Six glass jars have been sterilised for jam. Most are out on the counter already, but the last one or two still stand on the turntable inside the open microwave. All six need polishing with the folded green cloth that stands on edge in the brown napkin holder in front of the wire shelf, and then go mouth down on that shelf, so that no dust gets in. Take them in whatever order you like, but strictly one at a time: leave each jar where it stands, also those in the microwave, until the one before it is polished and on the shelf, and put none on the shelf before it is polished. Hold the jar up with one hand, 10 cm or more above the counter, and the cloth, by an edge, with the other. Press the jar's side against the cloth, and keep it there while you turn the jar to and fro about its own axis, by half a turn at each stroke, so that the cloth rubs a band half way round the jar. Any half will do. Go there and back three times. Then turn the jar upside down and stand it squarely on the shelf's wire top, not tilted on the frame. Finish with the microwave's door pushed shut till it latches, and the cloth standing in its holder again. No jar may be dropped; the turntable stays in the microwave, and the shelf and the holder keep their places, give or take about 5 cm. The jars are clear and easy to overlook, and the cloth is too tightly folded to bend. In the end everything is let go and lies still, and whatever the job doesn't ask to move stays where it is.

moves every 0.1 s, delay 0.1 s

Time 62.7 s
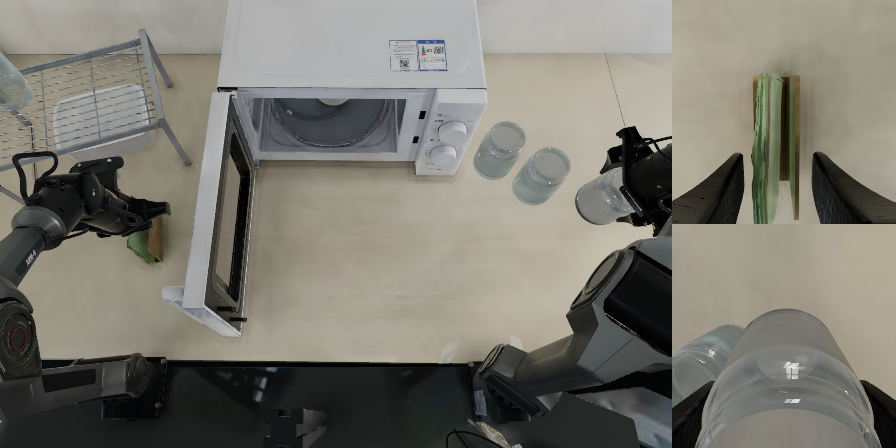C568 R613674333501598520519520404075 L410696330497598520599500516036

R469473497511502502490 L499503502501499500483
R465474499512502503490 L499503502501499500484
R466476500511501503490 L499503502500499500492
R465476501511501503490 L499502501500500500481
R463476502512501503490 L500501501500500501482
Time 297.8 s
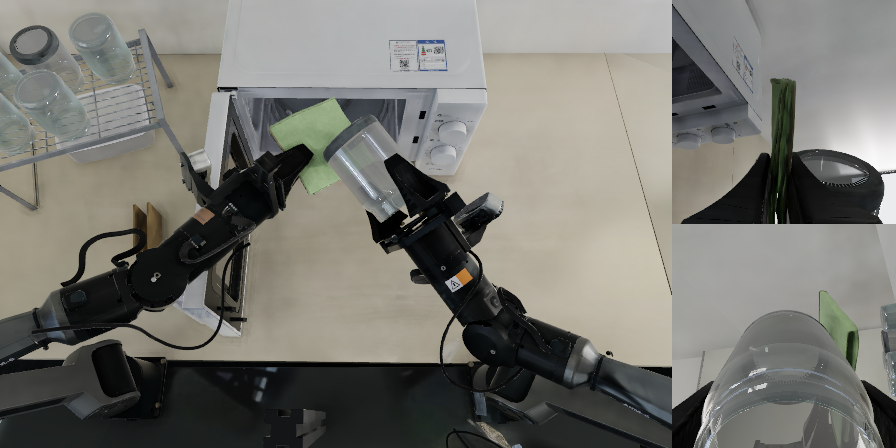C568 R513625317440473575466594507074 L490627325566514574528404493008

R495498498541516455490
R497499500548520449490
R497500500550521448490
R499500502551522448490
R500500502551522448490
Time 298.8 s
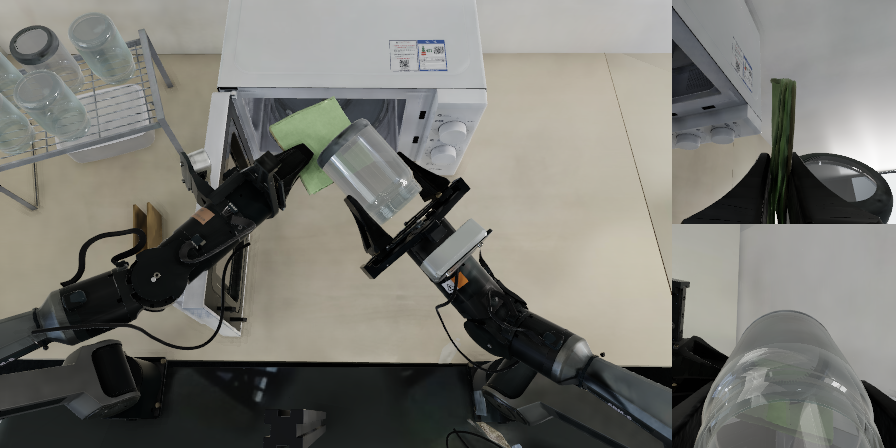C568 R511624315434468567574487566074 L491626325566514574528404493008

R498500502550521448490
R499499502550521448490
R499499503550522448490
R499499503544519453490
R499500503539517459490
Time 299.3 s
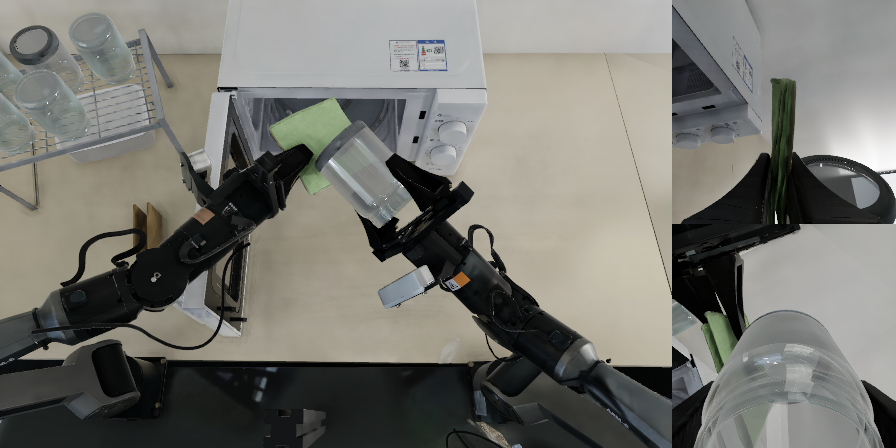C568 R510624314430471565545411508074 L491627325566514574528404493008

R500500504524511474490
R500500503512506486490
R500500503503503495490
R500500503501502498490
R500500503
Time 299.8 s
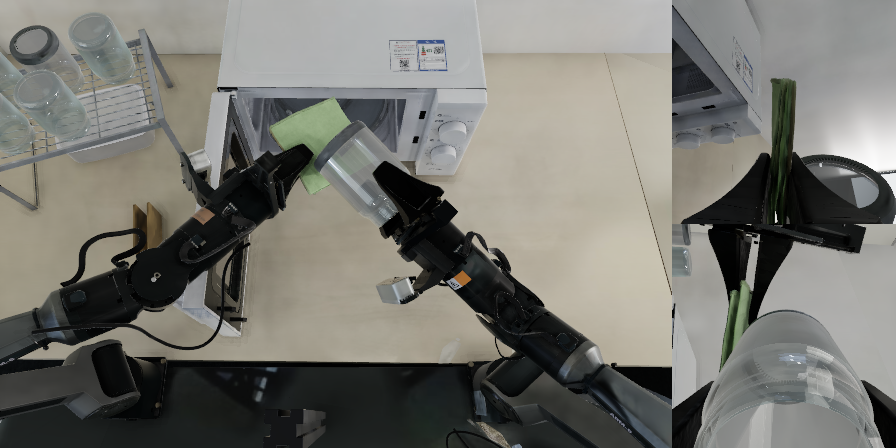C568 R509624314429473565518404479074 L491627325566514574528404493008

R500500503
R500500503
R500500502
R500500502
hold
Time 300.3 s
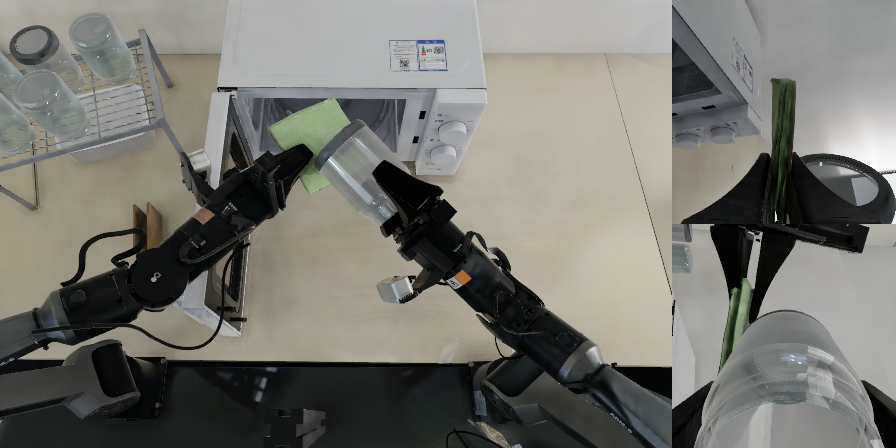C568 R509624315429473566516404478074 L490627325566514574527404493008

hold
hold
hold
R499501501489496511490
R499501501478491522490
R500500500465486536490
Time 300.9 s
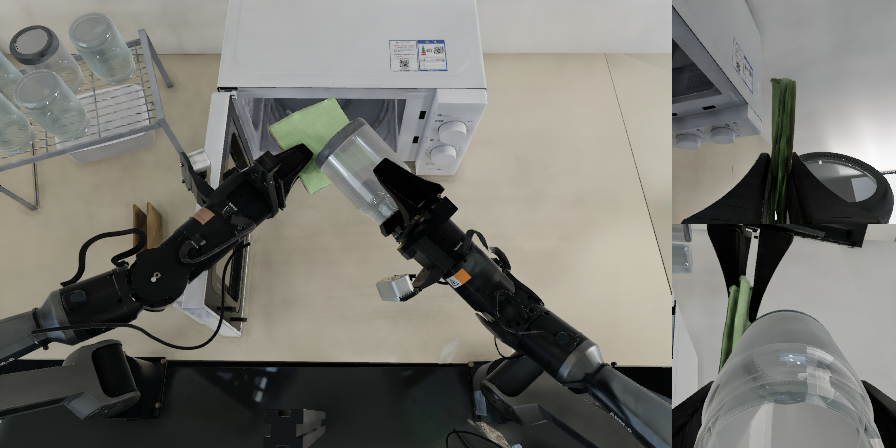C568 R510624315430474567521404484074 L490627325566514574528404493008

R499500498457481545490
R498500496453479551490
R497500494452477553490
R497499494453477553490
R499500495452478553490
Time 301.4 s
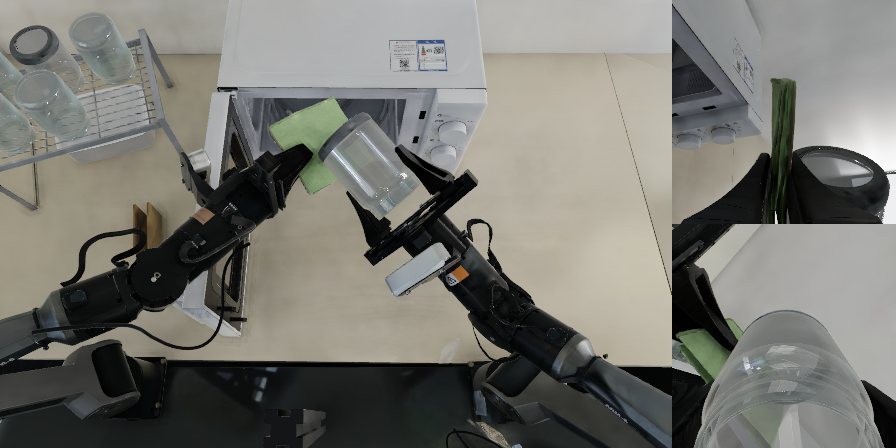C568 R511624317434470569571445544074 L490627325565514574528404493008

R498499494453478553490
R499499495452478553490
R499499496452478553490
R499499496452479553490
R498499495452478553490
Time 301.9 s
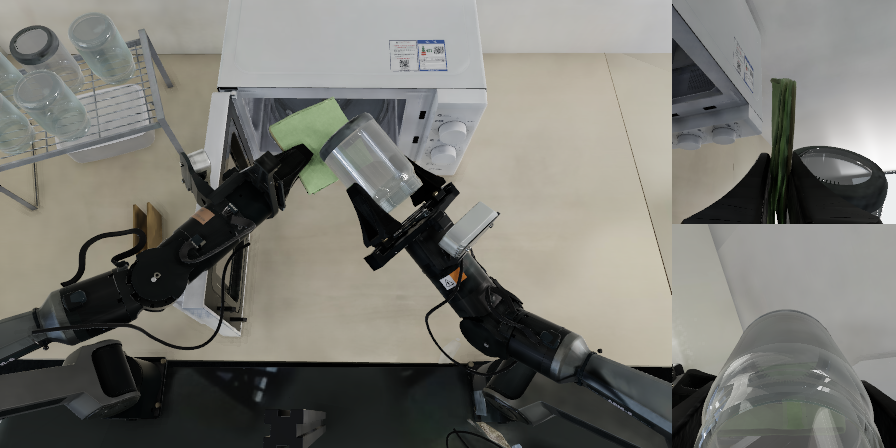C568 R512624318438469572559541569074 L490627325565514574528404493008

R498498495453479553490
R499497495453479553490
R499497495452478553490
R499496496458480547490
R497497495463482542490
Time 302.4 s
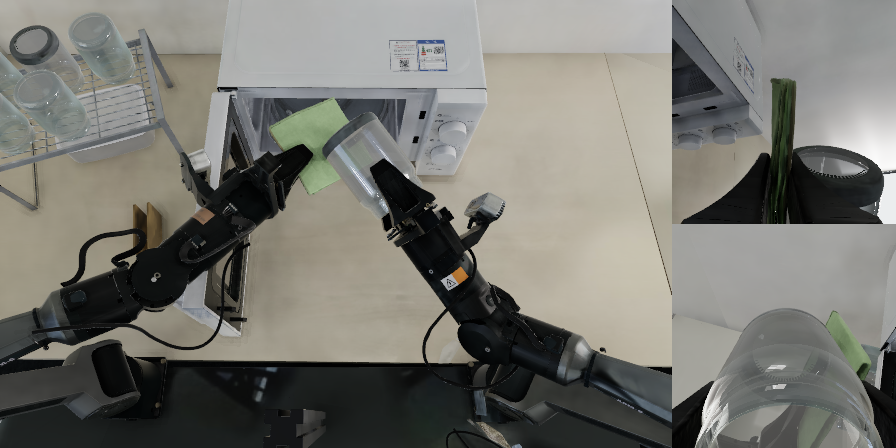C568 R512625318441472576488596526074 L490627325565514574528404493008

R498498495477488526490
R498498495489493513490
R498498495497496504490 L497511501
R498498495499497501490 L493523502
R498498495 L494529510500500503493
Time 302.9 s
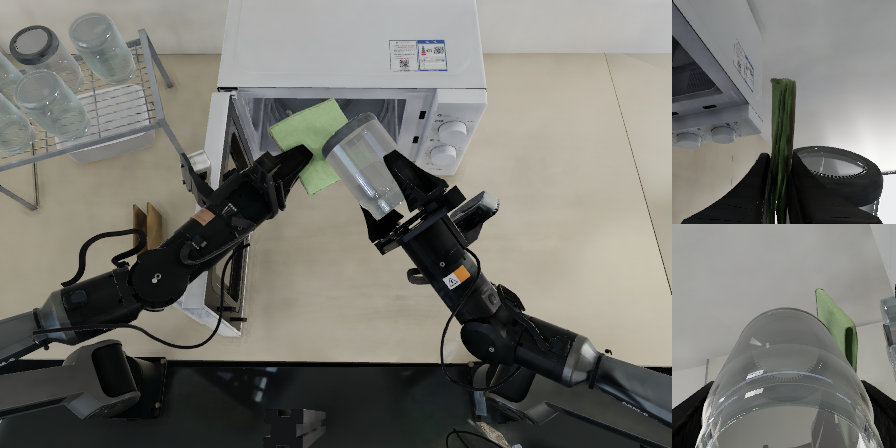C568 R512626318440475576459591498074 L490628325566513574527404494008

R500495496 L496531517501499507493
R502491497503500503490 L502523529501499511493
R502491498503500503490 L505521540500499514493
R502489499504501503490 L506519540499499515493
R504489500504501503490 L503513540498500515493
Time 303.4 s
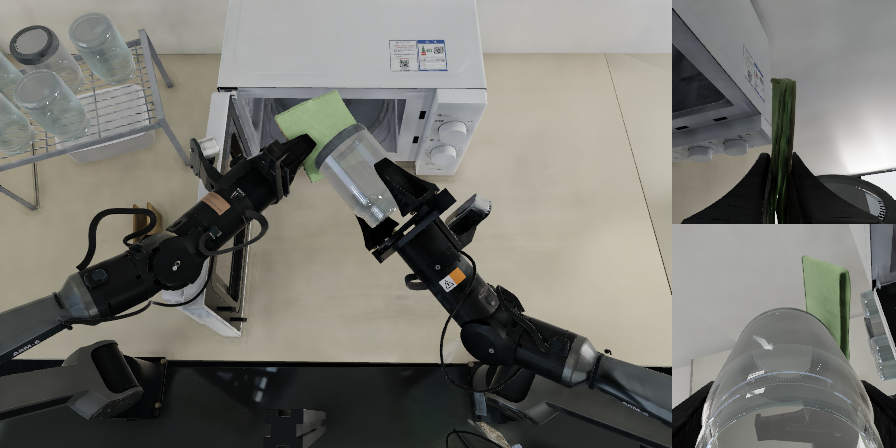C568 R510629317437480575462592493074 L491631334566515574532406491008

R504489500504502503490 L500509540498501515493
R503491501503502502490 L498507540498502515493
R504493501502502502490 L487506535497502516493
R503496501 L476506530497501518493
R502497501 L469505527496500518493
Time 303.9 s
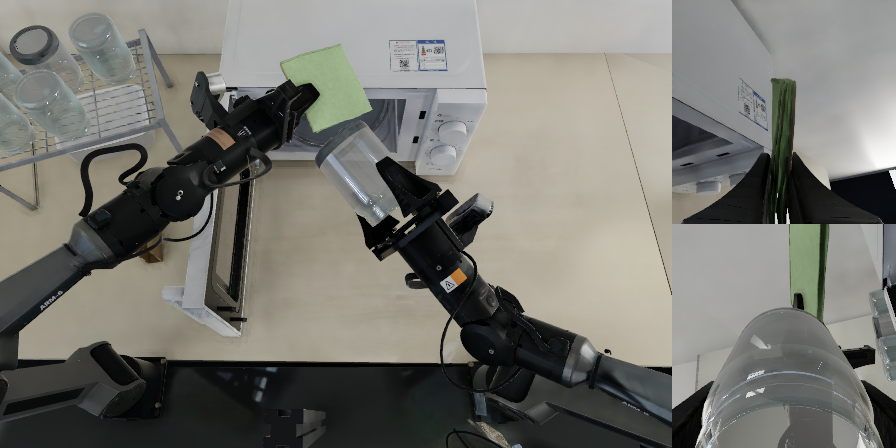C568 R510627317438477575461592496074 L491625348565523572545412488008

R501497501 L477512519495499514493
R501498500 L473514513494499513493
R500498500 L467515510493498513493
L459512509493498515493
R500498500 L468511507495498512493
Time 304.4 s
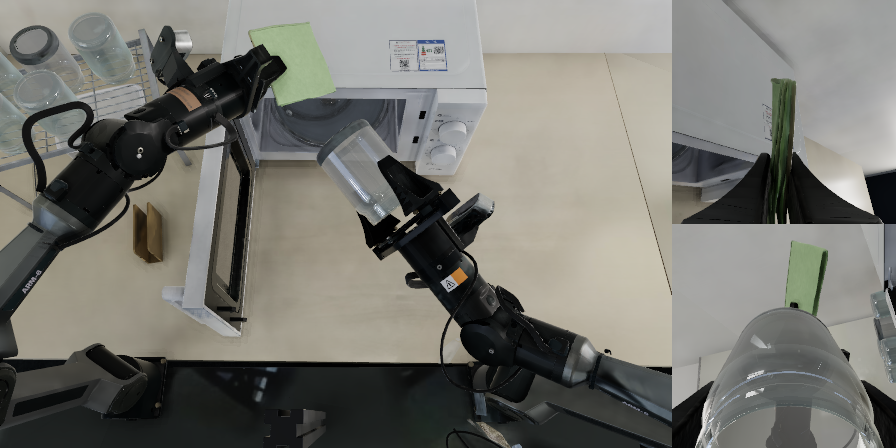C568 R510627317438477575460592496074 L480620355560534572558419490008

L467508502495498512493
L463507500495498512493
L456507498494497513493
L466509499496498510493
L467511497495498510493
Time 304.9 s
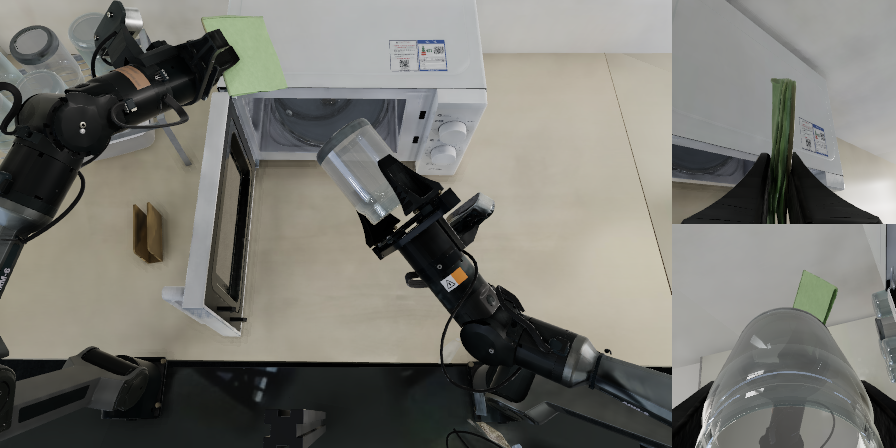C568 R510627317438476575460592496074 L466616355552544573569428494008

L462512496494497512493
L457511493493496513493
L467511495495497510493
L467514494494497510493
L463517492493497511493
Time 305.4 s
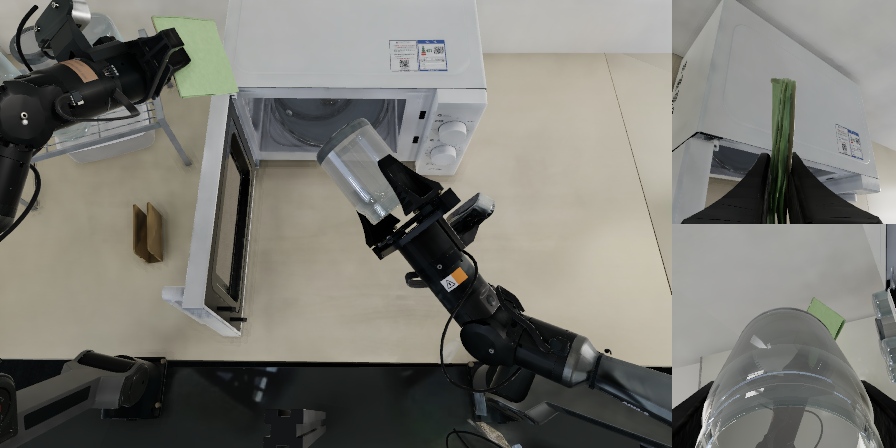C568 R510627317438476575460592496074 L452615353543552574578438499008

L457518490492496513493
L467517493493497510493
L469522492492498510493
L466528490490498511493
L461533488489497513493
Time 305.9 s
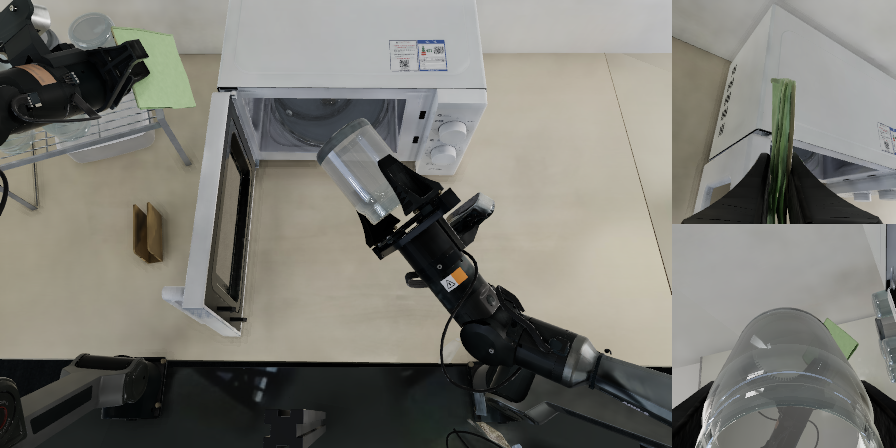C568 R510627317438476575460592496074 L438616349532561572586449506008

L471529491491498510493
L475537491489499509493
L476545490487499509493
L474551487485499510493
L480543490488500507493
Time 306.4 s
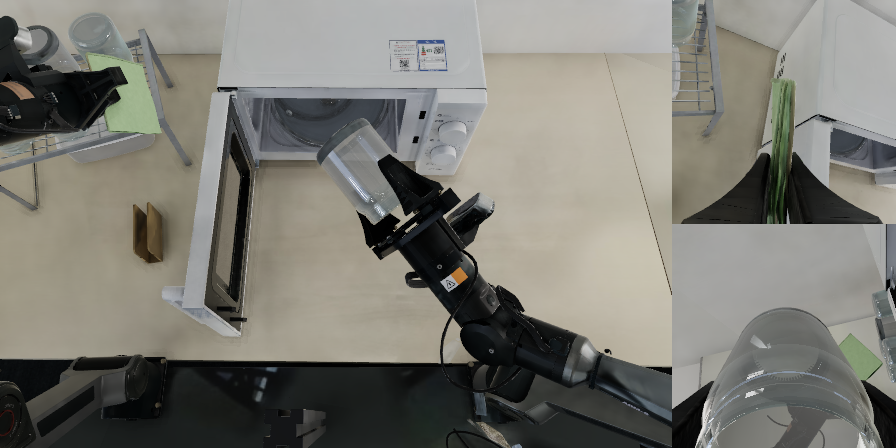C568 R510627317438476575460592496074 L427624345520571567592463512008

L482544489487500507493
L482547488486500507493
L480553486484500508493
L484545488487500506493
L485545487486501506493
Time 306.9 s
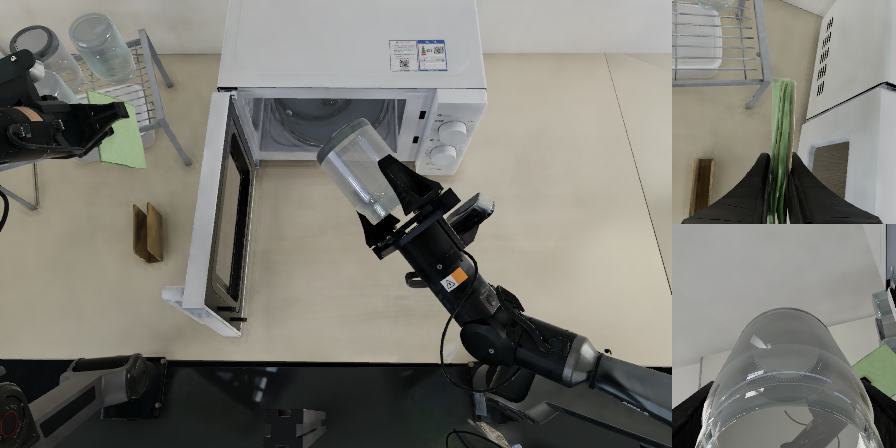C568 R510627317438476575460592496074 L420637341511581557595475517008

L485549486485502506493
L483554483483502507493
L488545486485501505493
L488546487484501505493
L488551486482501505493
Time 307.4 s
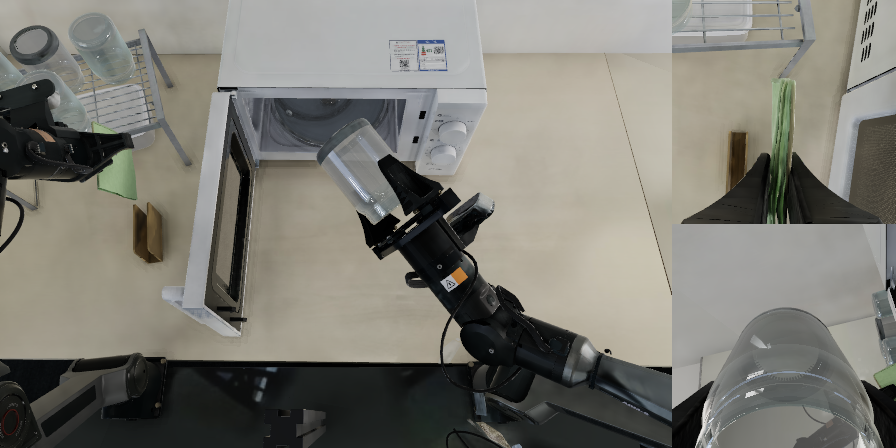C568 R510627317438476575460592496074 L415649337504588546597486518008

L490549486483501504493
L491549486482502504493
L491548487482502504493
L493547488483502504493
L496546488484502503493
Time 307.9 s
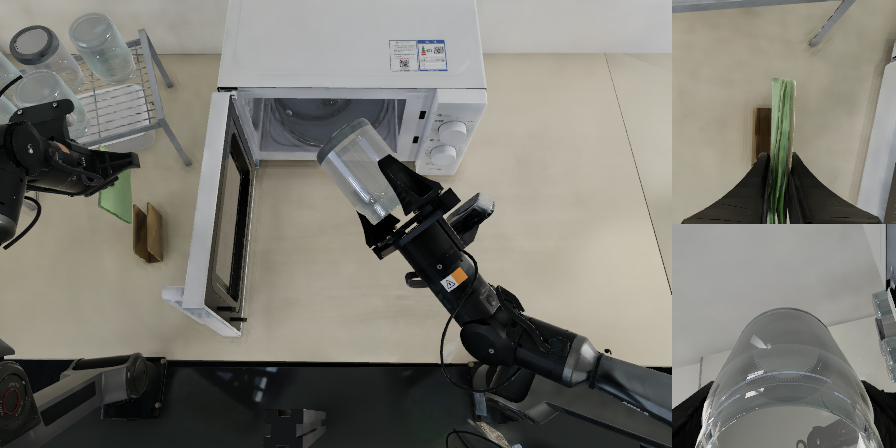C568 R510627317438476575460592496074 L411662334498595532598496519008

L498543490488502501493
L499541493492501500493
L500539494494501499493
L500536495495501499493
L500533494495501499493
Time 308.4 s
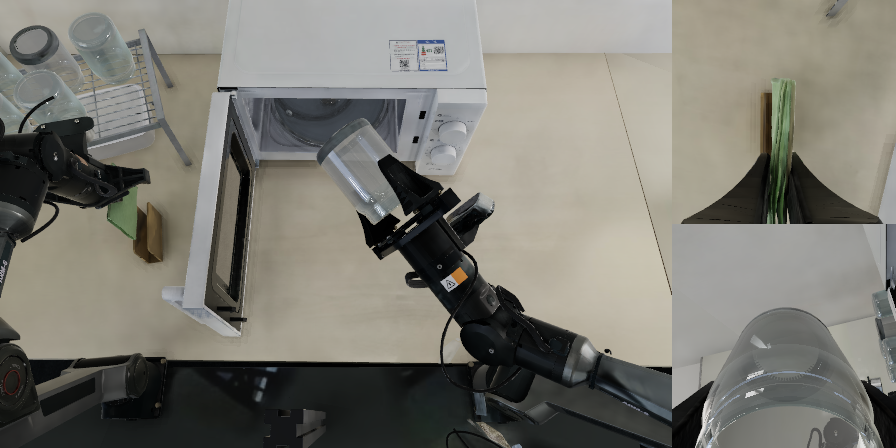C568 R510627317438476575460592496074 L410672333496597525599500517008

L500527493495500499493
L500525493494500499493
L500525493494500499493
L500527492494500499493
L500528492494500499493
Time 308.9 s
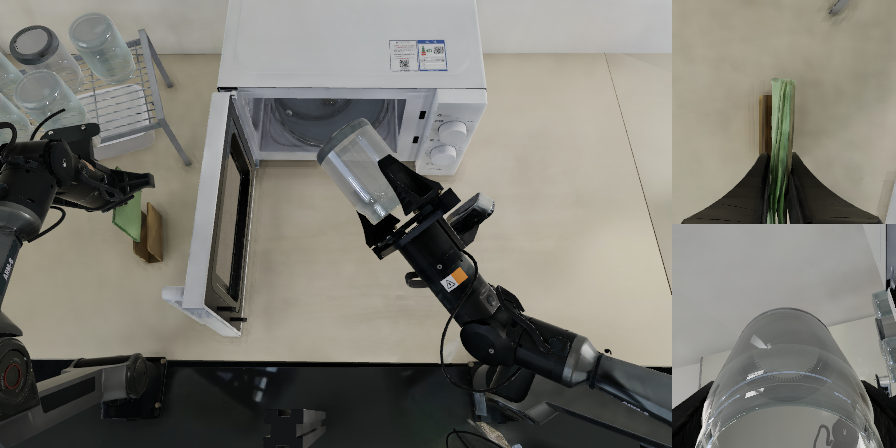C568 R510627317438476575460592496074 L410676333496597525599500517008

L501527491494500499493
L501525491494500499493
L501522491495500499493
L500520491495500499493
L500518491494500499493
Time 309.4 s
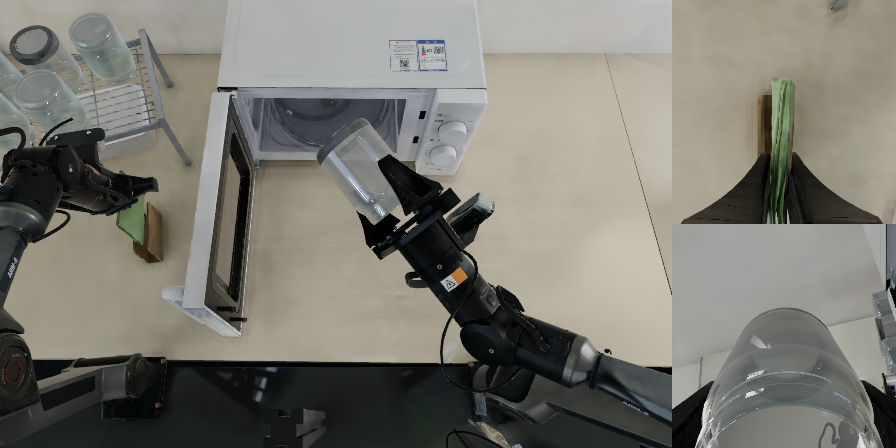C568 R510627317438476575460592496074 L410679333496597525599500517008

L500518491494500499493
L500518491494500499493
L500517491494500499493
L500514492495500499493
L500509495
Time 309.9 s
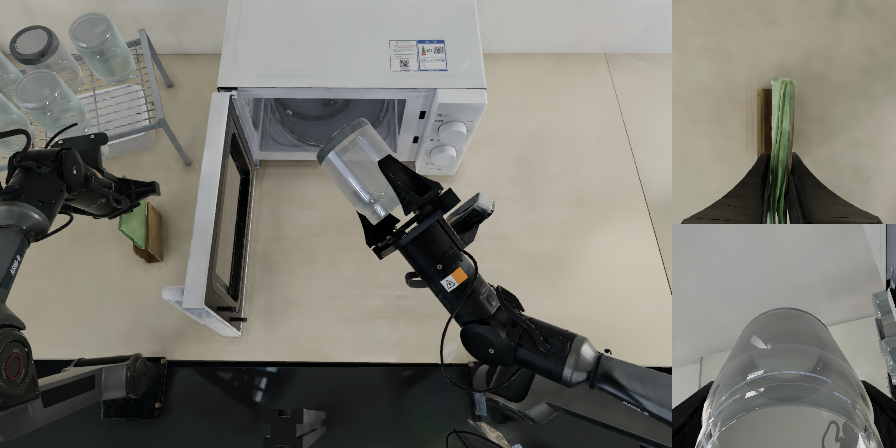C568 R510627317438476575460592496074 L411682332496597522599500517008

L500504498
hold
hold
hold
L500511500
L500523500
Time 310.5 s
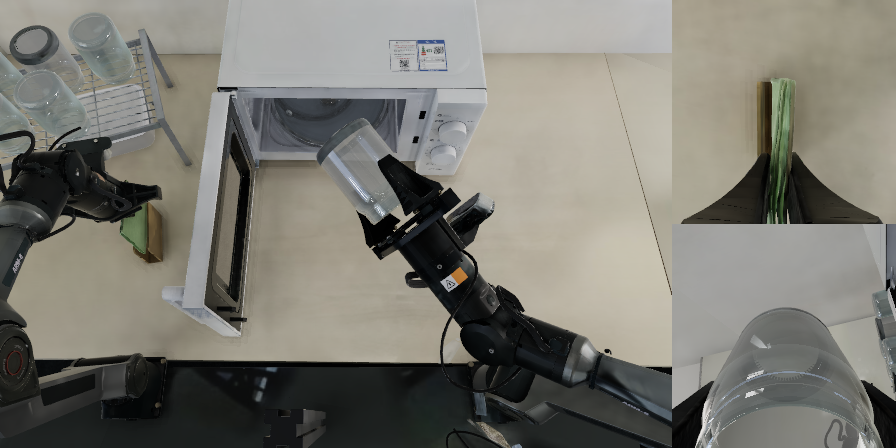C568 R510627317438476575460592496074 L411684331496598520599500516008

L500530500
L500530501
L500523502
L500517502
L500510502
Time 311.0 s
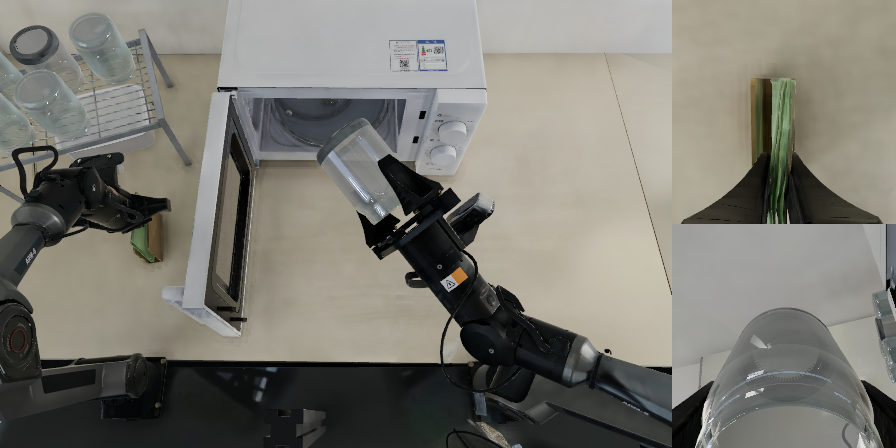C568 R510627317438476575460592496074 L411695331496598519599500516008

L500506501
L500503501501500500529
L500501500500500500529
L500500500500500500521
hold
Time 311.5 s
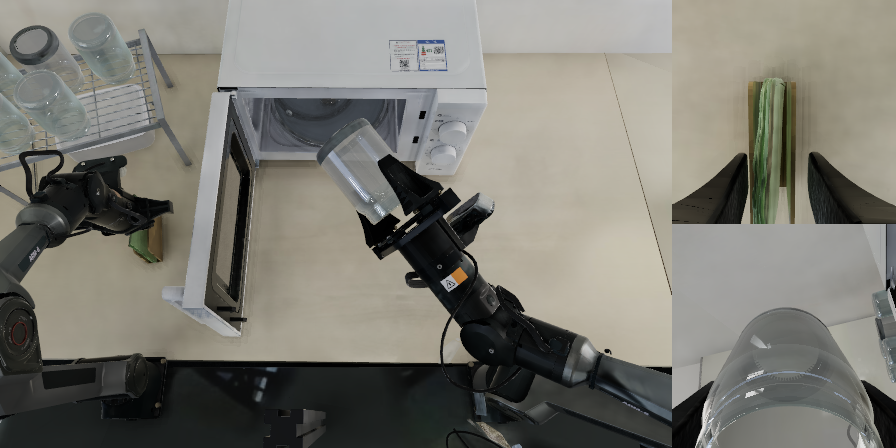C568 R510627317438476575460592496074 L411697331496598520599500516034

hold
hold
hold
L500486500
L500472499
L502459500502499498500
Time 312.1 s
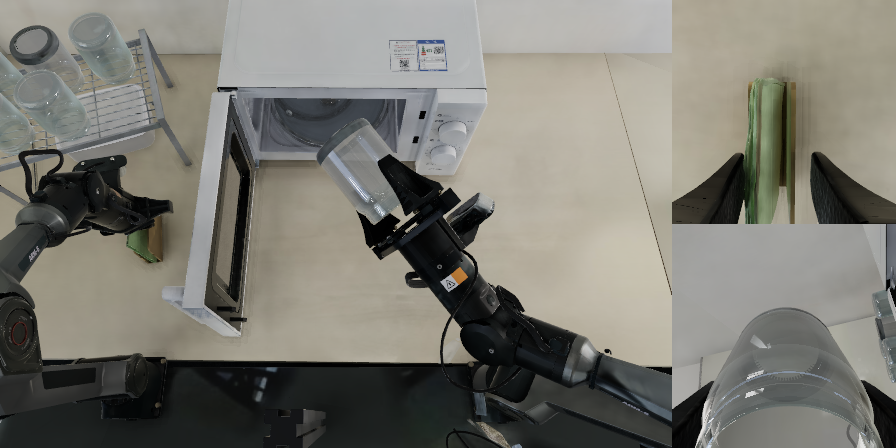C568 R510627317438476575460592496074 L410696331496598520599500516036

L504451500504498497500
L510445500508496493540
L514439501511494489540
L521435501513494486540
L526434501514495485529
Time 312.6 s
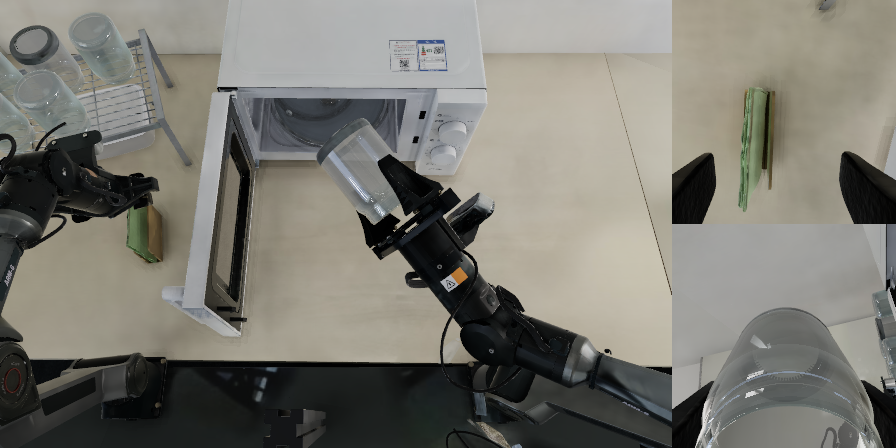C568 R510627317438476575460592496074 L413676333503596529597491520077

L533436500513496484516
L537437499512496483505
L544442498511498481500
L552446496510500481500
L558452493508502480500
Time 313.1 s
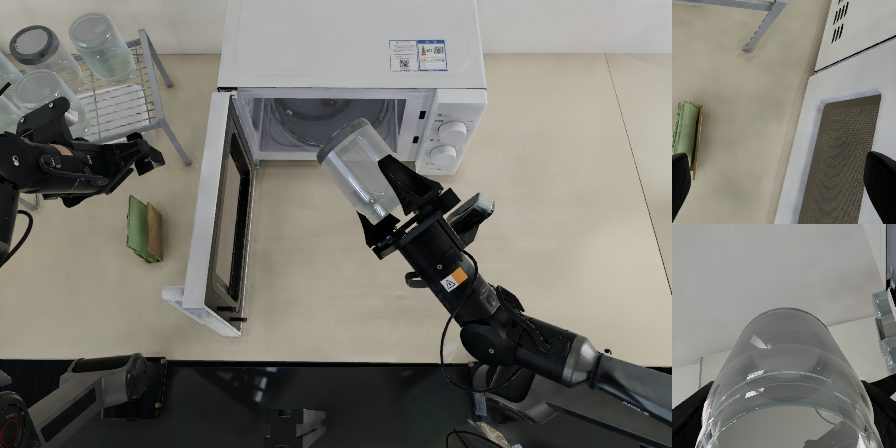C568 R510627317438476575460592496074 L426651334522586546591466522099

L560456490505503480500
L554462488503504482500
L548467487501505485500
L543470487501505486500
L529479490501504491500
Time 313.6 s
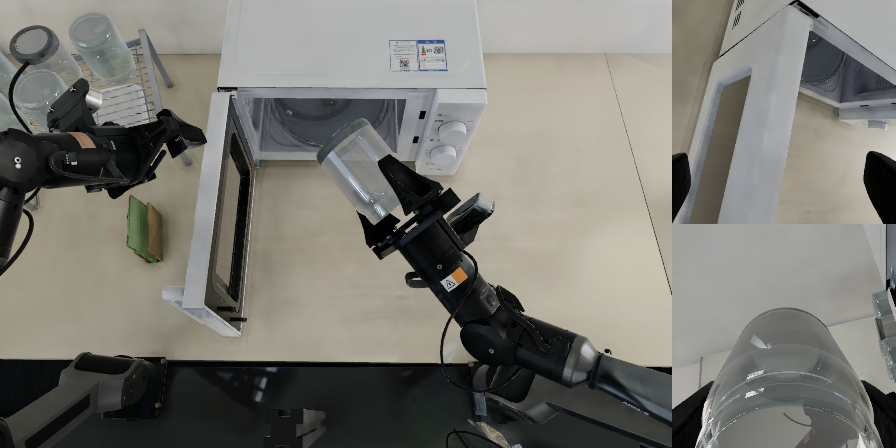C568 R510627317438476575460592496074 L448637332543576549581444517099

L528480489499504491500
L532478488499505490500
L539474487498506488500
L529482490498504490500
L529484489497505490500
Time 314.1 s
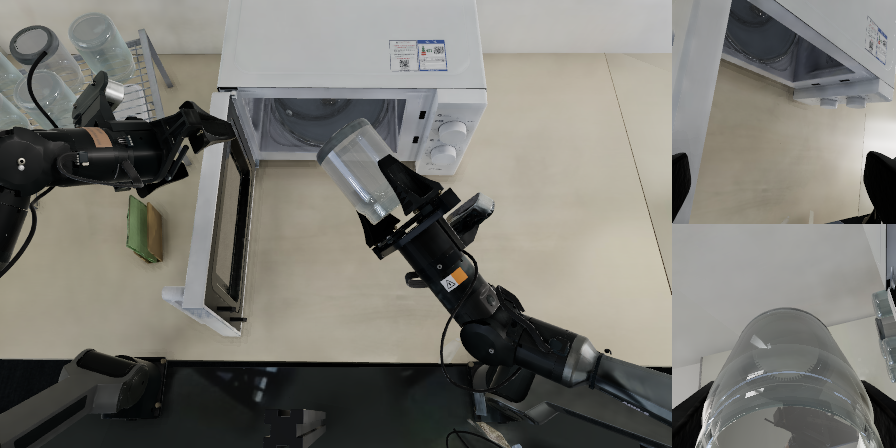C568 R510627317438476575460592496074 L460628328556570545574433512099

L533482488496506490500
L539478487495507488500
L528483490497505491500
L529484489496506491500
L534482488495507489500
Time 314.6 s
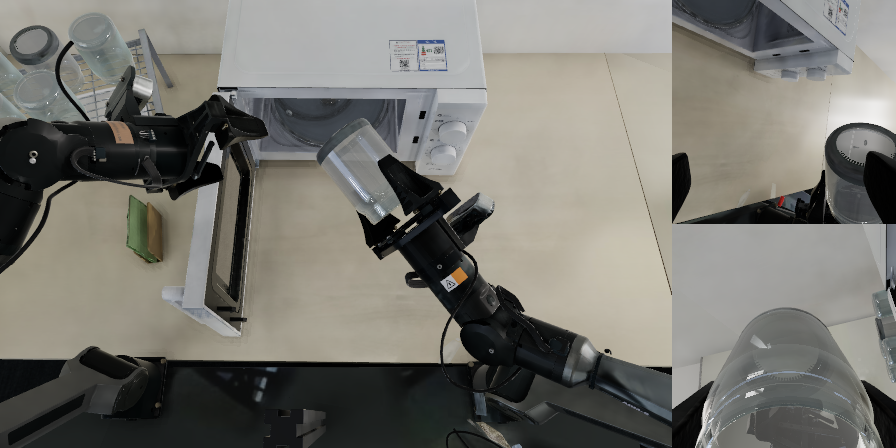C568 R510627317438476575460592496074 L472623324567564537565425512099

L539480487494508487500
L542481487493509486500
L544481488492509486500
L537484490493507488500
L535492495495505490500
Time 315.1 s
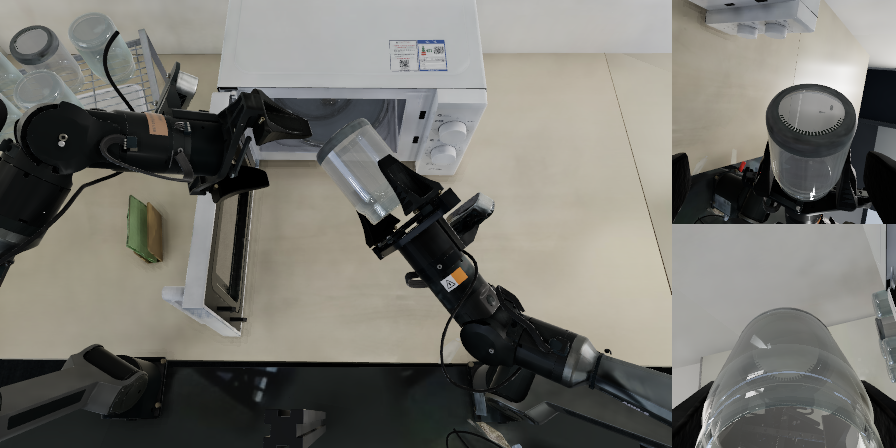C568 R510627317438476575460592496074 L487618320580556522555417513099

L535500499497504492500
L534505503499502495500
L530509504500501497500
L521507503
L516507502
